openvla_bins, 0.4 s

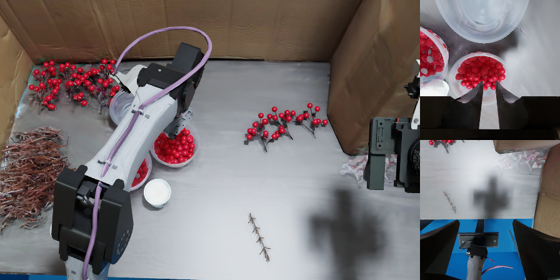R 289 50 612, 2 -8 100, 100 2 -1, 87. L -85 -26 883, -26 12 96, 62 -74 26, 20. Camera 883, 2 -41 -91

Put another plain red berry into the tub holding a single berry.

128 128 128 128 128 128 255 127 136 141 120 126 130 58
